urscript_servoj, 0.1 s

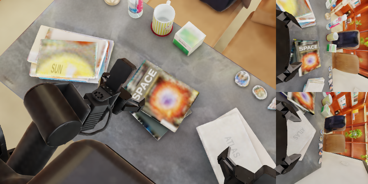R joints 33 -8 -2 -136 -6 46 6, 363 -224 144, 80 13 -58, 15 -99 -2, 107. L joints 28 1 -8 -152 12 83 19, 311 169 168, 64 -2 -77, -3 -100 0, 107. Camera 161 18 907, 20 16 -97, 62 -79 0
servoj([0.5825, -0.1392, -0.0309, -2.3677, -0.1005, 0.8045, 0.1072]) # right
rq_move(0) # right
servoj([0.4841, 0.0110, -0.1395, -2.6593, 0.2177, 1.4525, 0.3368]) # left
rq_move(0) # left

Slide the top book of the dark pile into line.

servoj([0.4867, 0.0103, -0.1465, -2.6303, 0.3039, 1.4315, 0.4330]) # left
